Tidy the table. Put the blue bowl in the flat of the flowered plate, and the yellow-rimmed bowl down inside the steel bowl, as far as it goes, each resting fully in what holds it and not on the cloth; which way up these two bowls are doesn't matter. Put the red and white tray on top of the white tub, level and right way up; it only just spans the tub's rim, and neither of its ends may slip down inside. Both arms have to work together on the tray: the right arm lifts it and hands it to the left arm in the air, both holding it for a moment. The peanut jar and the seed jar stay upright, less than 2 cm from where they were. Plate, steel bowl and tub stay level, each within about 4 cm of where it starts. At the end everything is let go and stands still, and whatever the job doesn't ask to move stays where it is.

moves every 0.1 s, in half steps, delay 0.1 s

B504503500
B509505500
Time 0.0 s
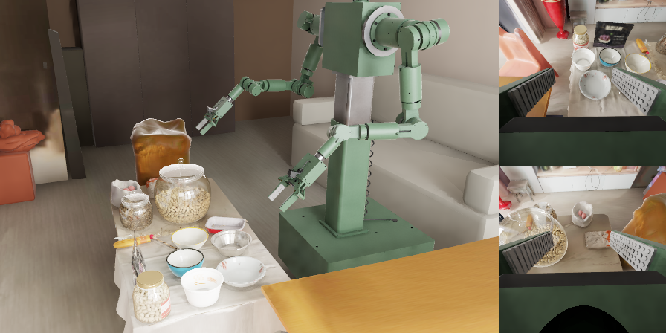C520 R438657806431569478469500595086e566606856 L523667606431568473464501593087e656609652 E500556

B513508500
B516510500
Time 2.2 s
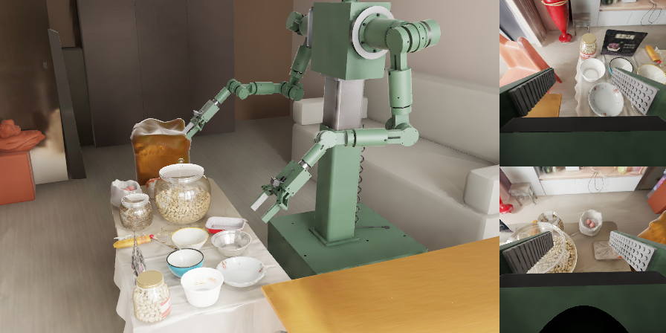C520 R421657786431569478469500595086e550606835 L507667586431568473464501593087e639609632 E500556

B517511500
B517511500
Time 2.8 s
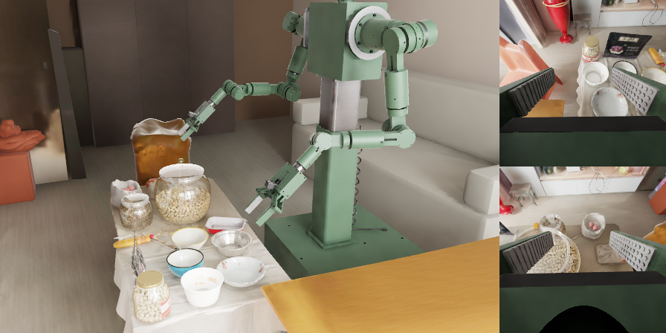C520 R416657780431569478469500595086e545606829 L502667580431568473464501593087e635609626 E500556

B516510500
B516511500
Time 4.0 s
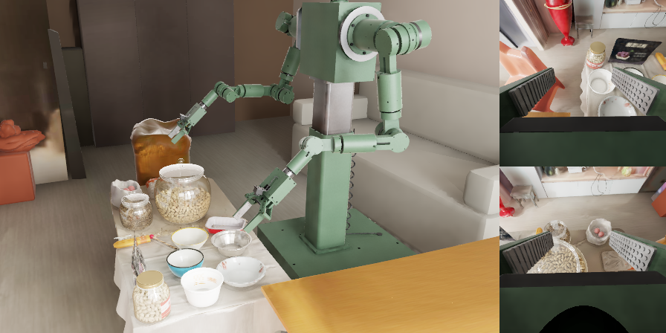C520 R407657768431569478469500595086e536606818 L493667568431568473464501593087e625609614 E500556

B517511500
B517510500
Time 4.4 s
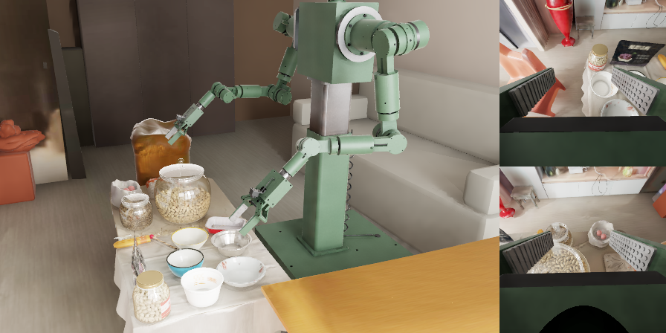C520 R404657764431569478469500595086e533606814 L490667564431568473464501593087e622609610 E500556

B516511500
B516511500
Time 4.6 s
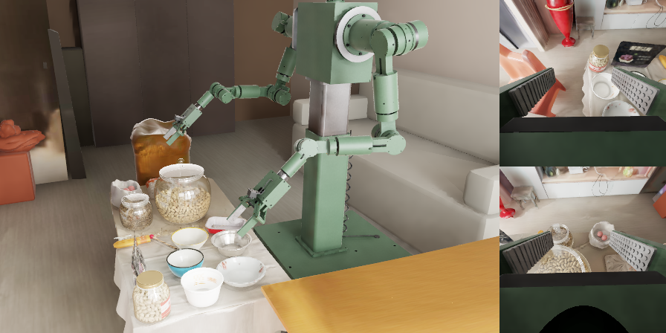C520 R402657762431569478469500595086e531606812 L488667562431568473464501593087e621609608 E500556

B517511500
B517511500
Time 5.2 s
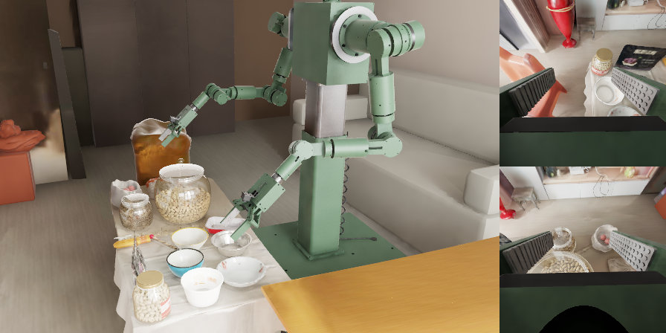C520 R398657756431569478469500595086e527606806 L484667556431568473464501593087e616609603 E500556

B516511500
B516511500
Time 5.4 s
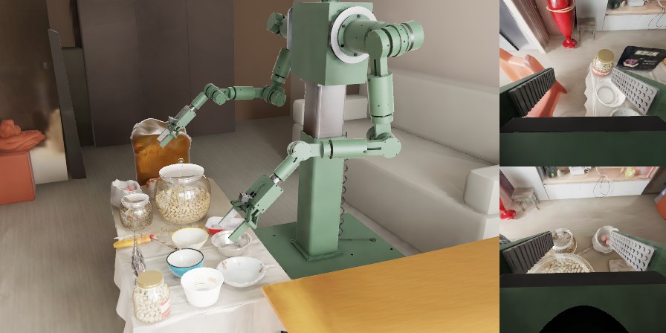C520 R396657754431569478469500595086e525606804 L482667554431568473464501593087e614609601 E500556

B517511500
B517510500
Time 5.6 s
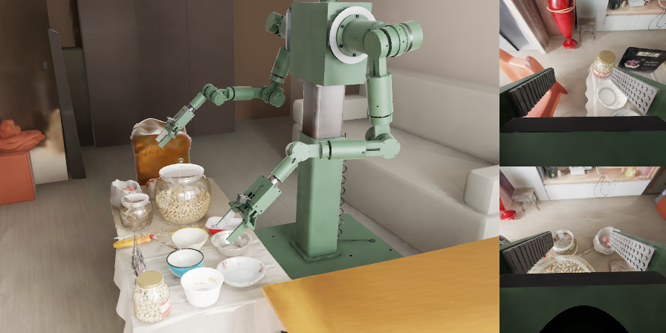C520 R395657752431569478469500595086e524606802 L481667552431568473464501593087e613609599 E500556

B517510500
B517510500
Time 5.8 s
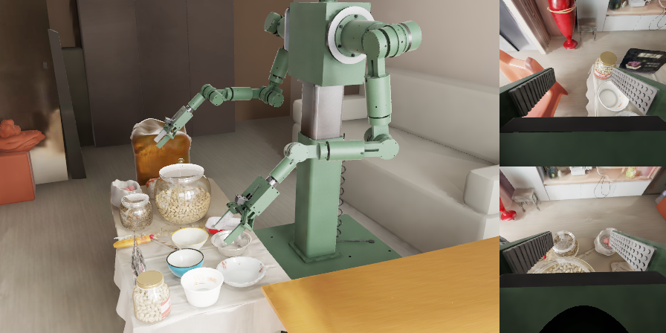C520 R393657751431569478469500595086e522606800 L479667550431568473464501593087e611609597 E500556

B516511500
B516511500
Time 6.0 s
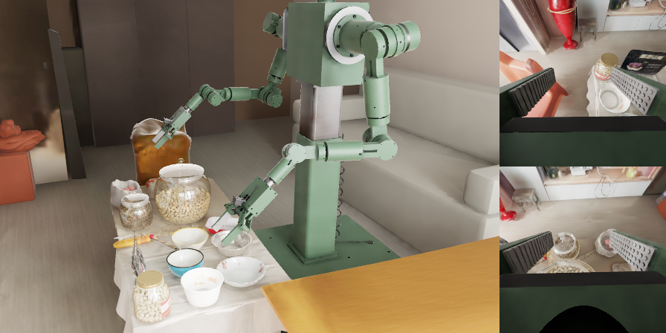C520 R391657749431569478469500595086e520606798 L477667549431568473464501593087e610609595 E500556

B516511500
B512508500
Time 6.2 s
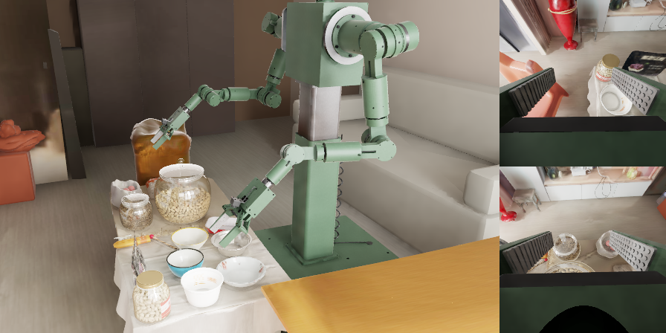C520 R390657747431569478469500595086e519606796 L476667547431568473464501593087e608609593 E500556

B508505500
B505503500
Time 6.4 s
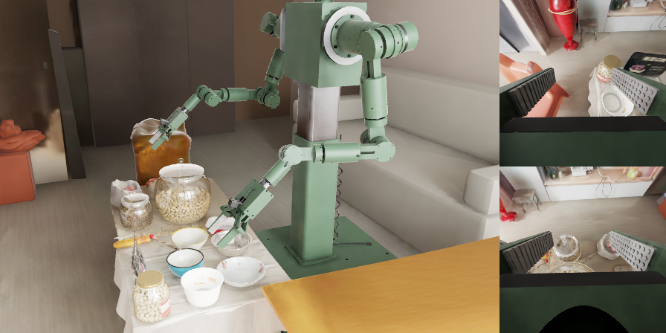C520 R389657745431569478469500595086e518606795 L475667545431568473464501593087e607609591 E500556

hold
hold
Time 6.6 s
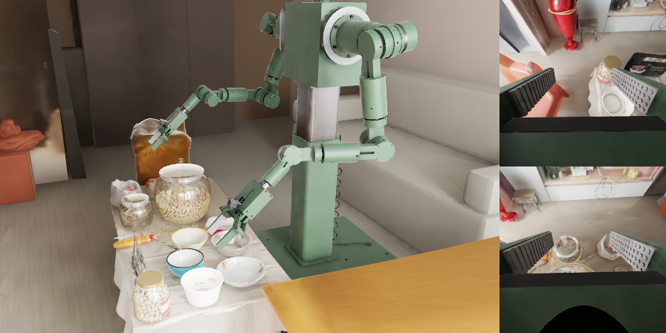C520 R389657745431569478469500595086e518606794 L475667545431568473464501593087e607609591 E500556

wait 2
R519502482496504492500 L496500518503498497495
R539506463493506485500 L491502535506496496495
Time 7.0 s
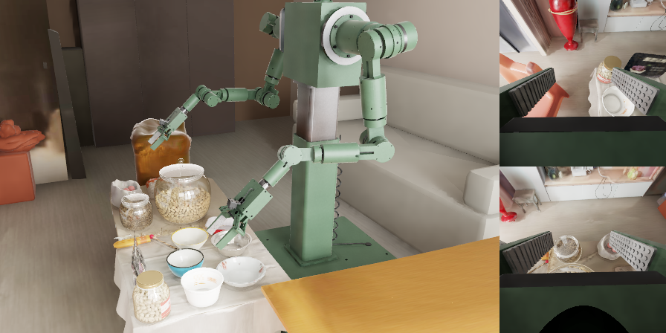C520 R390657744433571478471501596086e518606793 L475667546433569473463500593086e606609592 E500556

R564508434485510476500e492498486 L482502568512492491487
R585512414480514467500e494498476 L479506592517488487491
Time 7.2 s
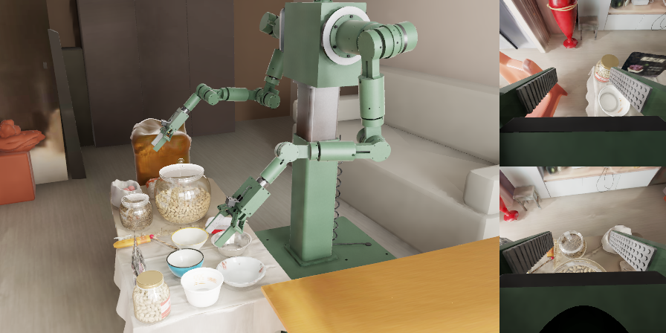C520 R397659737439576477475509596086e517606790 L473668553436572474460498592078e602609597 E500556

R591514410480512467500 L472504605517488487485
R593514404480514467500 L471504609517488487491
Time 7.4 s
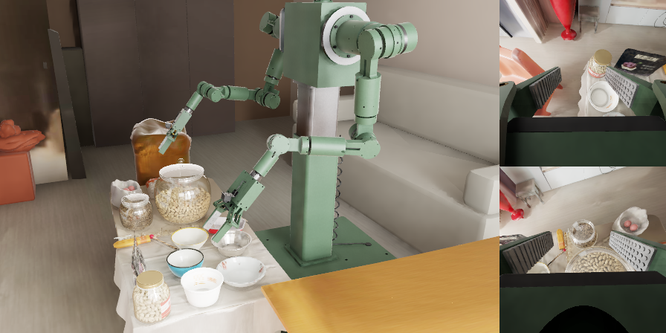C520 R407660727448581474482519596086e517606786 L471669564441577476456494589069e595608604 E500556

R594518407481514465500 L470504611519488488484
R592520406479514465500 L470504611520488486492
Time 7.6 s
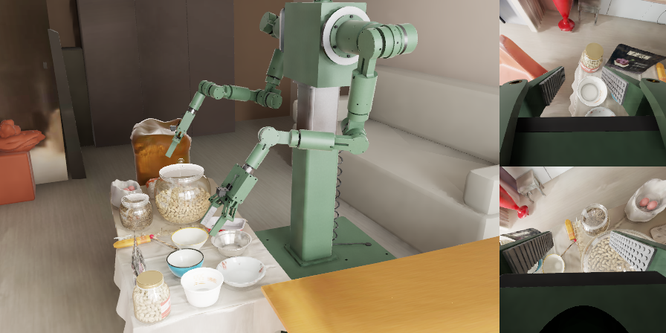C520 R418663718457586471490528596086e519606779 L468670575446582479451490587058e588606612 E500556

R592522406479514465477 L470504611518488485485
R594526407481514465477 L470502611518486485491
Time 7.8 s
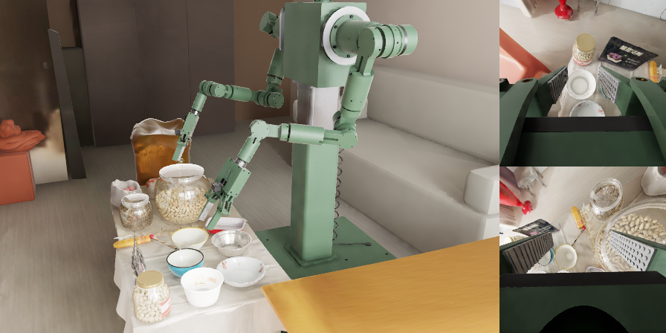C520 R428665708467588466500536593080e520605773 L466670587452586482446487583050e580603618 E500556

R592530410481514465460 L472502607518488485485
R592530410481514465479 L471502602517490487493e441472504
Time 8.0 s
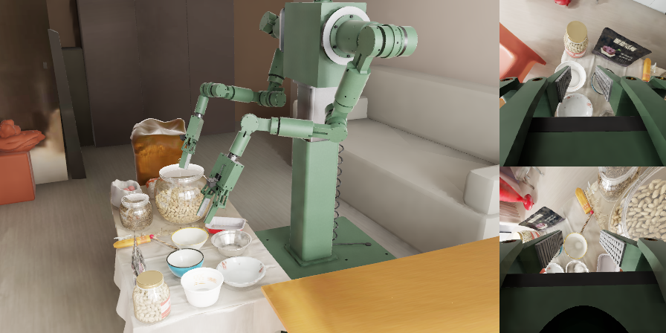C520 R438669698477589461511542590049e522604768 L463671599458590486441485579039e573599621 E500556

R573524429484512473479 L480502573514492492491e459486483
R552520446488508481493 L486500544507494494500
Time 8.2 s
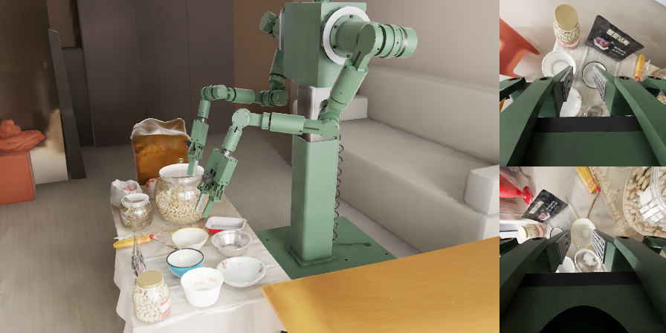C520 R446671690485589457520546587034e524604764 L460671608462592490438483576032e569597621 E500556

R526512475495504490494 L494500521
R507502494 L496496505e496500492
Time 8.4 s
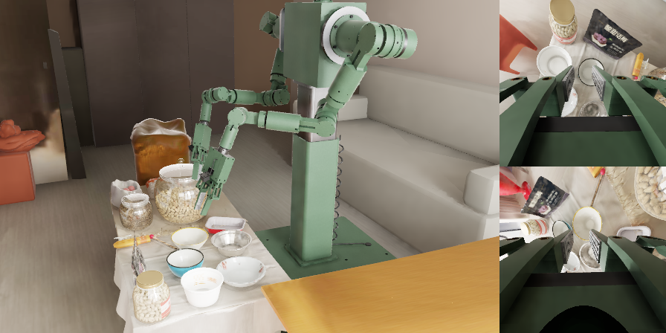C520 R449673687488588455523547585027e525603763 L460672611464593490436483575030e567596621 E500556

Le502504490
hold
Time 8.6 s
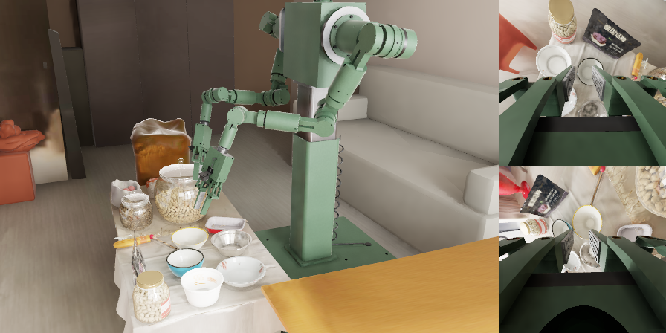C520 R449673687488588455523547585027e525603762 L460671610464593490436483575030e566596620 E500556

hold
hold
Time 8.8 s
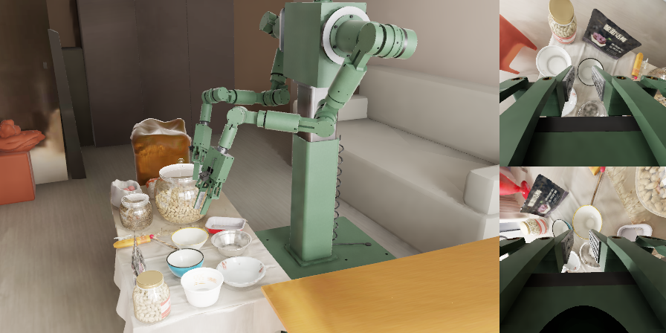C520 R449673687488588455523547585027e525604762 L460671610464593490436483575030e566597620 E500556

R500512500e500514500 L500514500e503516499
R500526500e500528500 L500528500e503530499
R500536500e500536500 L500536500e503538499
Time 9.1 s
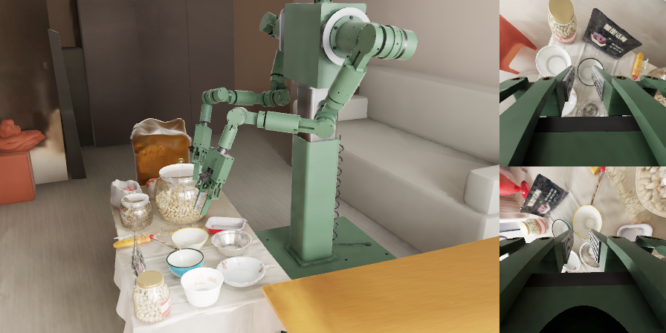C520 R449675687488588455523547585027e525606762 L460674610464593490436483575030e566599620 E500556

R500536500e500536500 L500536500e502536501
R500536500e500536500 L500536500e502536501
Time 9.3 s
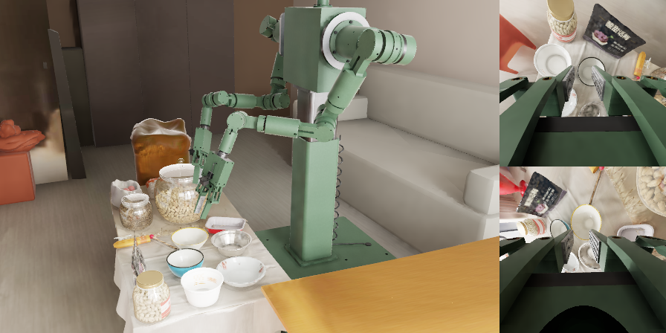C520 R449679687488588455523547585027e525609762 L460677610464593490436483575030e566602620 E500556

R500536500e500536500 L500536500e503536499
R500536500e500536500 L500536500e503536499
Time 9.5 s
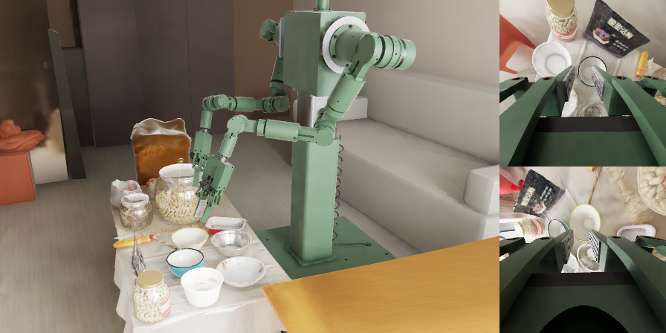C520 R449682687488588455523547585027e525613762 L460681610464593490436483575030e566606620 E500556

R500536500e500536500 L500536500e502536501
R500536500e500536500 L500536500e502538501
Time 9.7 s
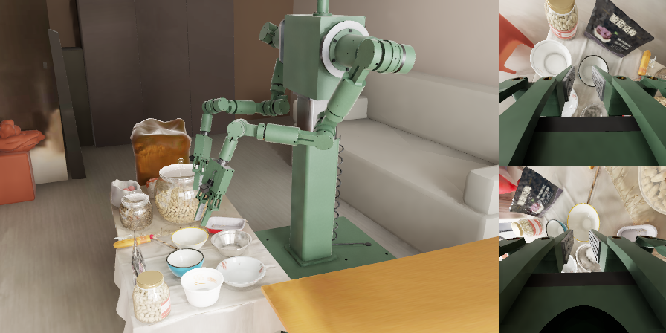C520 R449686687488588455523547585027e525616762 L460684610464593490436483575030e566609620 E500556

R500536500e500536500 L500536500e503538499
R500536500e500536500 L500538500e503536499
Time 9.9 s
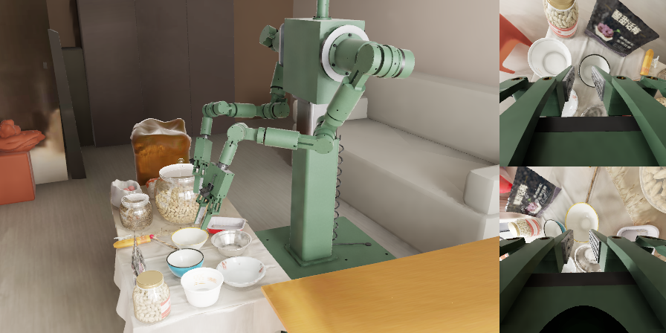C520 R449689687488588455523547585027e525620762 L460688610464593490436483575030e566613620 E500556

R500536500e500536500 L500536500e502536501
R500536500e500536500 L500536500e502536501
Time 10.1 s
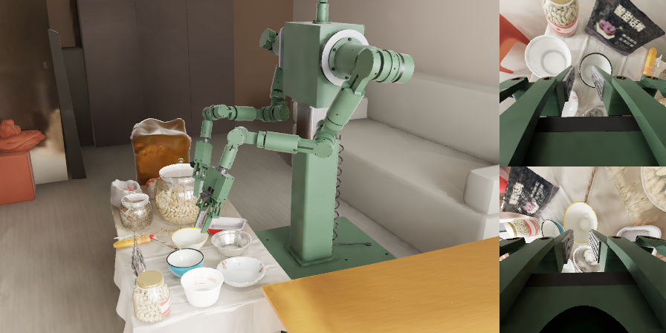C520 R449692687488588455523547585027e525623762 L460691610464593490436483575030e566616620 E500556

R500538500e500536500 L500536500e503536499
R500536500e500536500 L500536500e503536499
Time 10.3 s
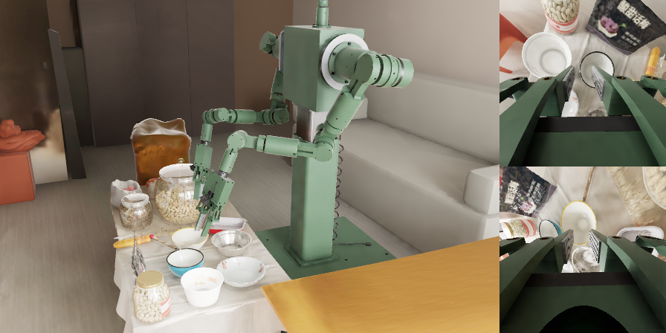C520 R449696687488588455523547585027e525627762 L460695610464593490436483575030e566620620 E500556

R500536500e500536500 L500536500e503538499
R500536500e500536500 L500536500e502538501
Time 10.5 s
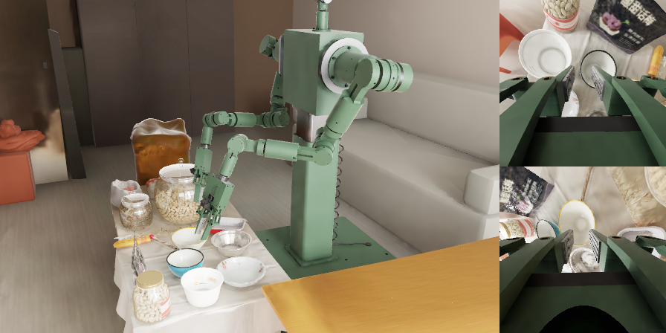C520 R449700687488588455523547585027e525630762 L460698610464593490436483575030e566623620 E500556

R500536500e500536500 L500536500e502536501
R500536500e500536500 L500536500e503536499
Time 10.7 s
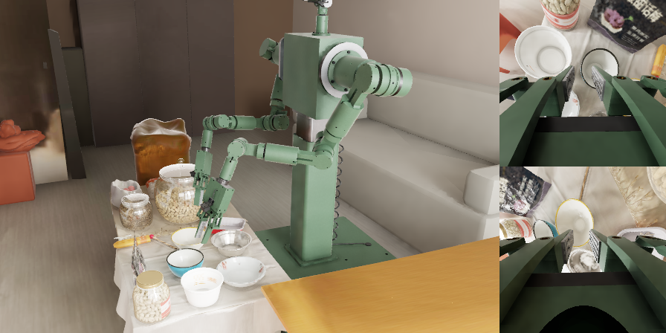C520 R449703687488588455523547585027e525634762 L460702610464593490436483575030e566627620 E500556

R500536500e500536500 L500536500e503536499
R500536500e500536500 L500536500e502536501
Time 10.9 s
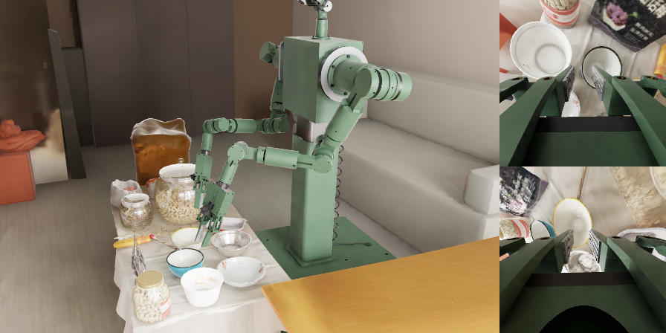C520 R449707687488588455523547585027e525637762 L460705610464593490436483575030e566630620 E500556

R500536500e500536500 L500536500e502536501
R500524500e500524500 L500524500e503524499
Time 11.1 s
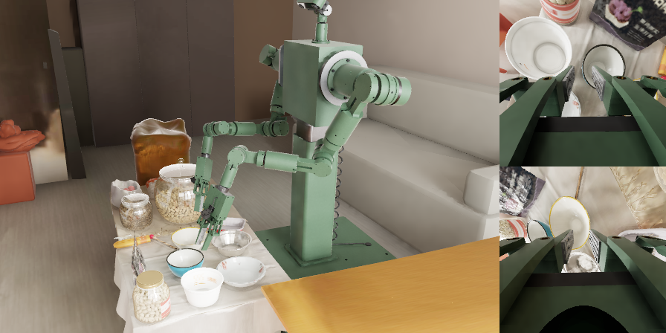C520 R449710687488588455523547585027e525640762 L460709610464593490436483575030e566633620 E500556

R500512500e500512500 L500512500e503514499
R500506500e500506500 L500506500e502508501
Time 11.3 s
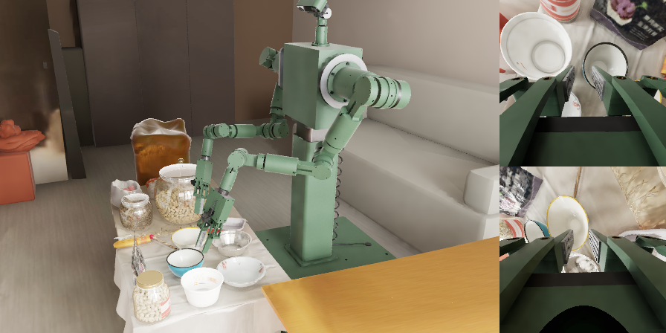C520 R449711687488588455523547585027e525642762 L460710610464593490436483575030e566635620 E500556

R500506500e500508500 L500506500e504510501
R500508500e500510500 L500506500e502512501
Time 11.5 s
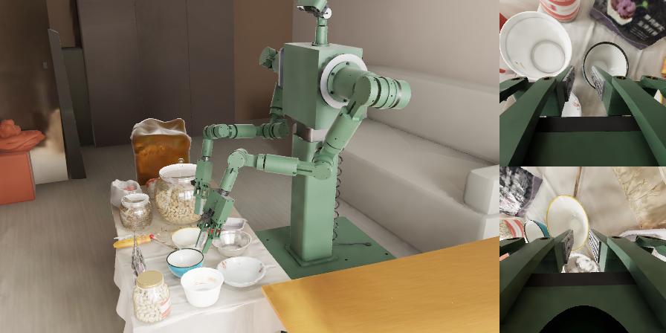C520 R449712687488588455523547585027e525642762 L460710610464593490436483575030e566635620 E500556

R500508500e500508500 L500508500e502510501
R500506500e502506501 L500506500e504508501
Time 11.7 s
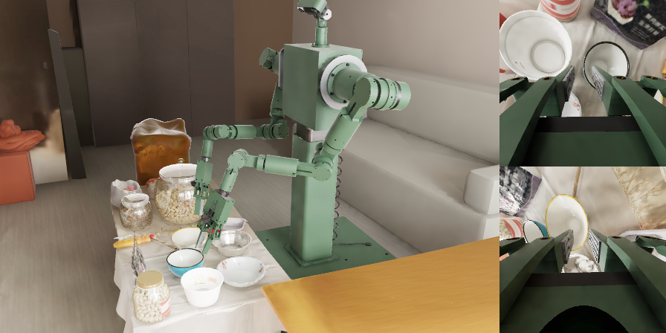C520 R449712686488588455523547585027e525643762 L460711610464593490436483575030e566636620 E500556

R499506502e500508500 L500506500e502510501
R499506502e500510500 L500506500e502512501
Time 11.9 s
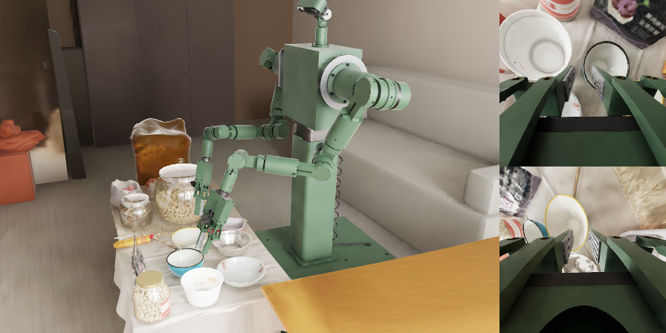C520 R449713687488588455523547585027e525643762 L460712610464593490436483575030e566636620 E500556

R500508500e500508500 L500508500e504510501
R500506500e502508501 L500506500e504508501
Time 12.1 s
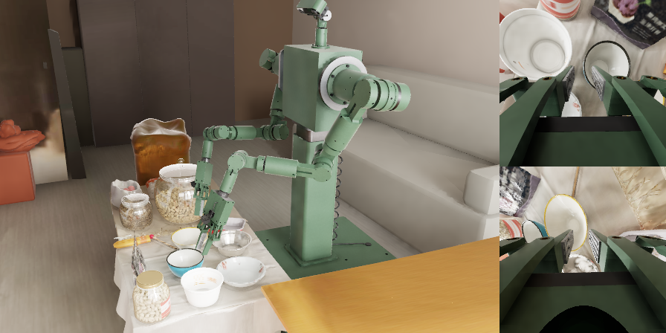C520 R449713687488588455523547585027e525644762 L460712610464593490436483575030e566637620 E500556

R500506500e500508500 L502506501e502510501
R499506502e500510500 L502506501e502512501
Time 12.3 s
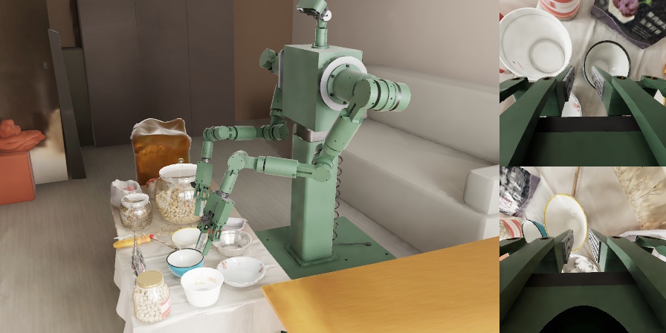C520 R449714686488588455523547585027e525644762 L460712610464593490436483575030e566637620 E500556

R499506502e500512500 L500508500e502514501
R500508500e500510500 L500508500e502510501
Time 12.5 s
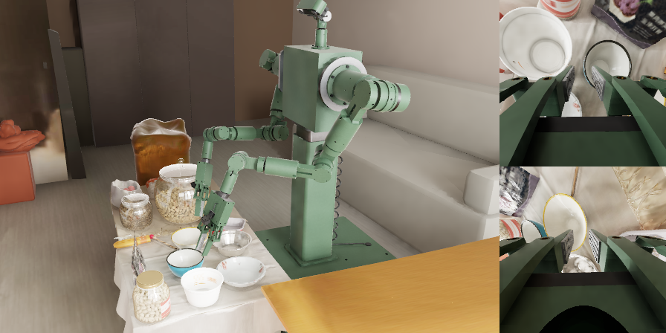C520 R449714687488588455523547585027e525645762 L460713611464593490436483575030e566638620 E500556

R500506500e502508501 L500506500e502508501
R500506500e500510500 L500506500e502510501
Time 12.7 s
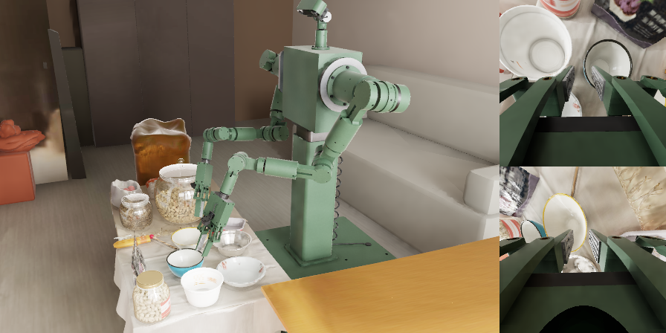C520 R449715686488588455523547585027e525645762 L460714611464593490436483575030e566638620 E500556

R499506502e500510500 L500506500e502512501
R499506502e502506501 L500506500e502508501
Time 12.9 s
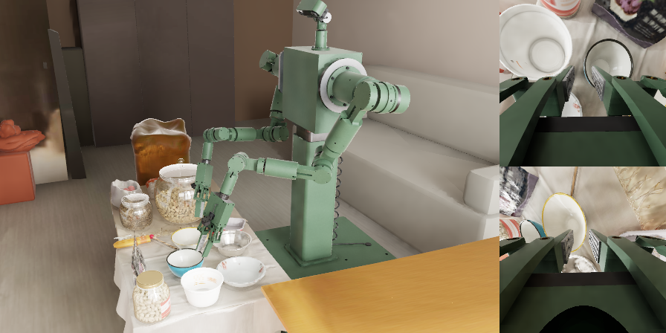C520 R449715687488588455523547585027e525646762 L460714610464593490436483575030e566639620 E500556

Re502502501 Le502504501
Re500502500 Le502502501
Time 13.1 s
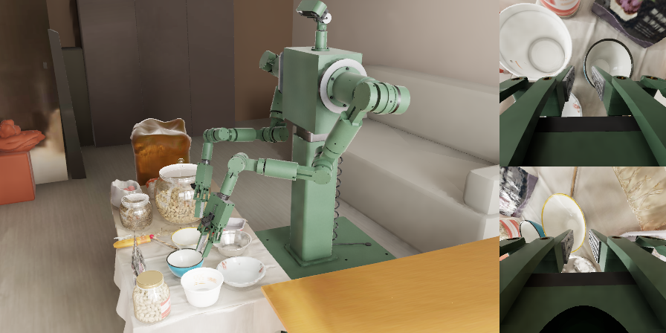C520 R449715687488588455523547585027e525646762 L460714610464593490436483575030e566639620 E500556

Re500502500 Le502502501
Re500502500 Le502502501
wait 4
R492524497 L489524500
R484548496499498502500 L481548499
R486558486 L476562496
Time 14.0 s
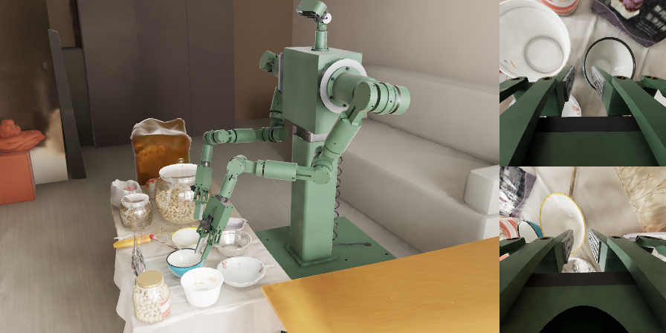C520 R448720686487588454522547585027e524646763 L458719611464593491436483575030e565638618 E500556

R490564475 L473570492e472494456
R494550476 L477554492e473496456
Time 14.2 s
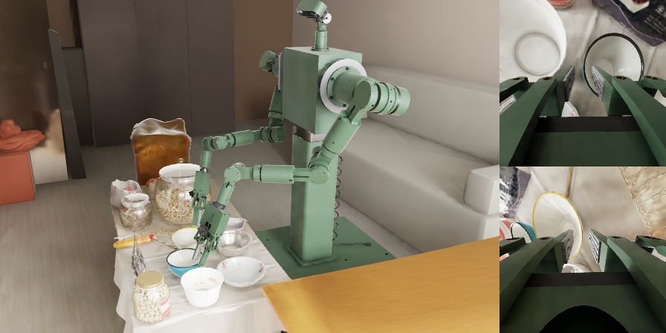C520 R446727683487588454522547585027e522645762 L455727611464593491436482575030e562638615 E500556

R495534483 L484538490
R497516490500500500474 L491518495499500502471
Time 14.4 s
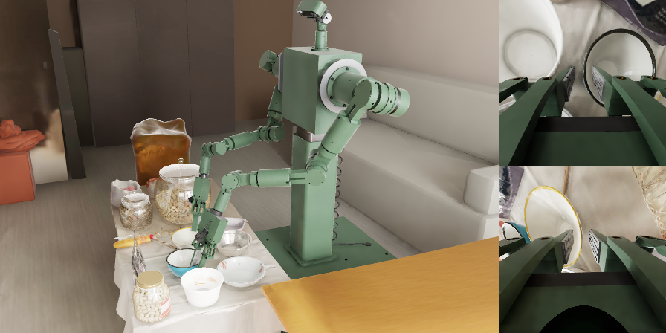C520 R446731682487588455522547585027e520645761 L453731610464593491436483575030e559637612 E500556

R499504497500500500474 L497502497499500502471
R500502500500500500484 L500502500500500500482
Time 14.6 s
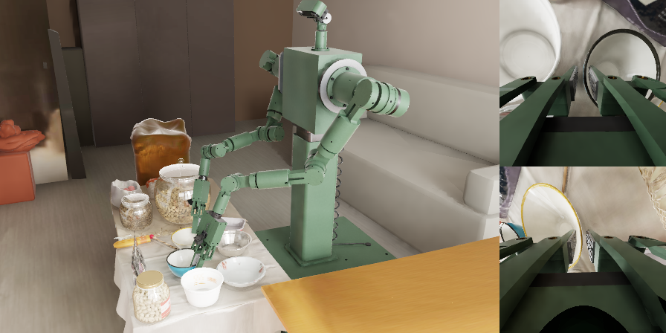C520 R446731681487588454522547585004e520644761 L452731609463592490437482575005e559636611 E500556

hold
hold
